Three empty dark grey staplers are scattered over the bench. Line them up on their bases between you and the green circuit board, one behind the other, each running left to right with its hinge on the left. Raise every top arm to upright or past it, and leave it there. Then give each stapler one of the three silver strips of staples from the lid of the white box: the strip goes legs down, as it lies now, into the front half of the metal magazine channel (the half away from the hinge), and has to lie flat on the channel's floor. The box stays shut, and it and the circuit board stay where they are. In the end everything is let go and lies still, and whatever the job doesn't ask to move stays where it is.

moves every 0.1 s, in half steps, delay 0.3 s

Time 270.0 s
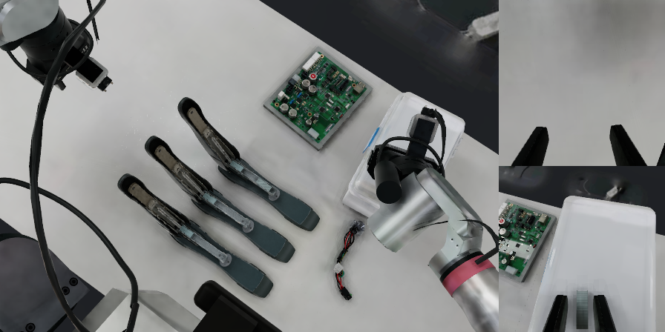C574 R572732323519582554594500466024e580656232 L417720363500600500443500418059e392625313

R502502499498500501490
R502502499498500501490
R502502499499500498490
hold
hold
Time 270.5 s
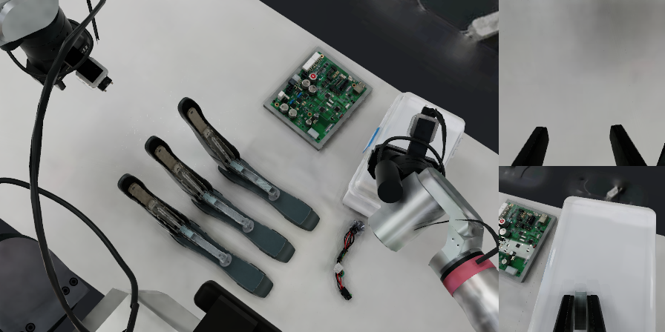C574 R572732323519582554594501466010e580656232 L417720363500600500443500418059e392625313

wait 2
R495468496
R491436494
R451432483503478500490
R412452467503460500490
R393470454501454502490
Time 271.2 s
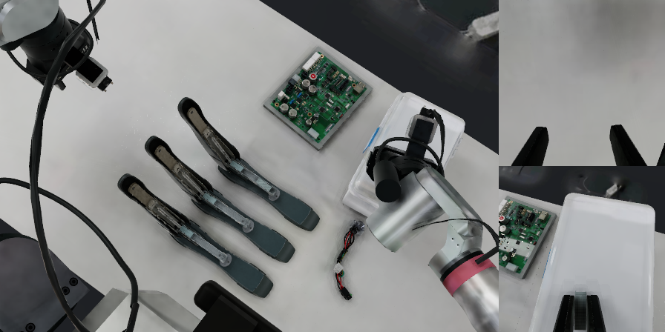C574 R572731321519583553594500466010e580655232 L417720363500600500443500418059e392625313

R394472455503454500490
R393480454503454500490
R393486454503452500490
R393498454503452500490
R394506455503454500490e496518508
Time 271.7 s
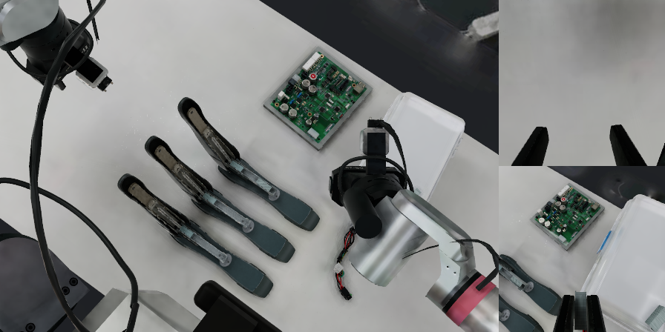C574 R550721312501583556600500497010e584648227 L417720363500600500443500418059e392625313

R391522455503456500490e487532517
R390532456501458502490
R393546454500458500490
R397552456501458502490
R400558456501460502490
